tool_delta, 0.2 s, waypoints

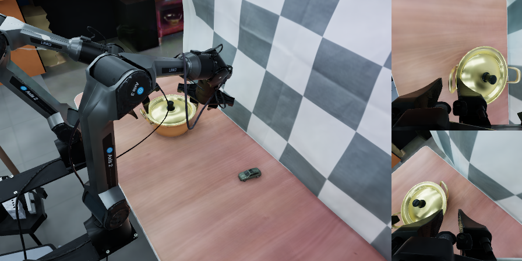R 24 516 692, -7 86 50, 97 18 -18, 33. L -176 552 698, 15 95 26, 87 -25 42, 33. Camera 645, 0 67 74, 100 0 0

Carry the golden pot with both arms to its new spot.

R500500500500500500499 L500497504499499500499
